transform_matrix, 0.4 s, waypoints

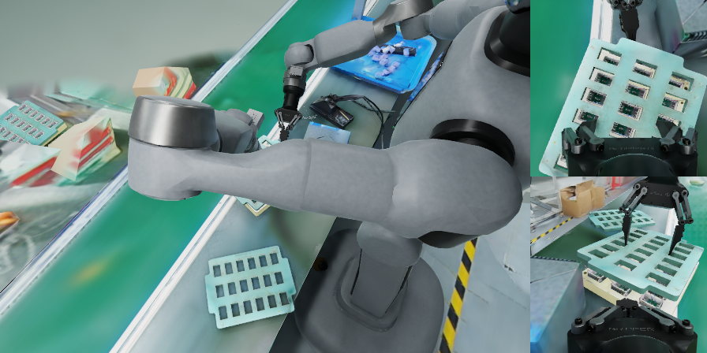R 395 -104 48, -24 83 -50, 95 31 4, 0. L 401 23 62, -1 -34 -94, -100 -6 3, 83. Camera 97 509 904, 28 -47 -84, -86 -51 0
right matrix: -0.189 0.951 -0.245 0.395 0.465 0.306 0.831 -0.104 0.865 0.043 -0.500 0.048; gripper: 0.000
left matrix: 0.066 -0.998 -0.009 0.401 -0.937 -0.059 -0.345 0.023 0.343 0.031 -0.939 0.062; gripper: 0.083

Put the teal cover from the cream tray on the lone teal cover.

right matrix: -0.186 0.951 -0.247 0.393 0.474 0.307 0.826 -0.107 0.861 0.037 -0.508 0.044
left matrix: 0.054 -0.999 -0.007 0.402 -0.945 -0.049 -0.322 0.019 0.321 0.024 -0.947 0.077; gripper: 0.061
